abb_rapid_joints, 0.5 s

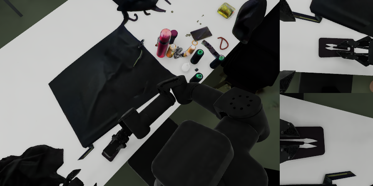R joints -42 -11 81 -105 -24 66 18, 251 191 25, -3 51 -86, 100 8 1, 19. L joints 8 120 -44 -122 38 -9 -23, 231 362 130, 6 -42 -91, -99 -15 0, 100. Camera 195 31 994, 18 -18 -97, -71 -71 0
T_ROB_R: MoveAbsJ [-42.4,-11.2,81.4,-105.5,-23.9,65.5,18.0], vmax, fine, tool0;
T_ROB_R: g_MoveTo 18.8;
T_ROB_L: MoveAbsJ [8.0,119.7,-43.8,-122.2,37.8,-8.6,-23.3], vmax, fine, tool0;
T_ROB_L: g_MoveTo 100.4;

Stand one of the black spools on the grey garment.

T_ROB_R: MoveAbsJ [-42.3,-11.4,81.4,-105.5,-23.9,65.5,18.0], vmax, fine, tool0;
T_ROB_R: g_MoveTo 43.6;
T_ROB_L: g_MoveTo 100.1;
